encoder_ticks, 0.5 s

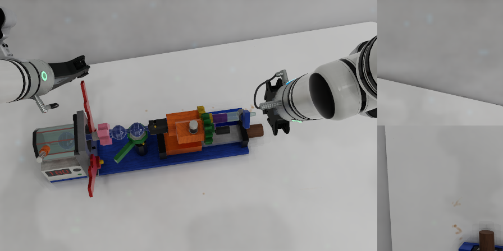R joints 117 92 -48 87 9 -3 101, 445 -137 143, 43 0 -90, -90 0 -43, 0. L joints -55 -86 -45 -45 91 -34 -27, 579 185 136, 55 -32 -77, 12 -89 45, 0. Camera 110 55 785, 45 -7 -89, -15 -99 0
3382,3094,1500,3037,2153,2012,3199,0,1420,1073,1535,1534,3082,1666,1746,0

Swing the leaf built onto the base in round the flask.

3382,3094,1500,3037,2153,2012,3199,0,1417,1070,1534,1535,3082,1667,1744,0
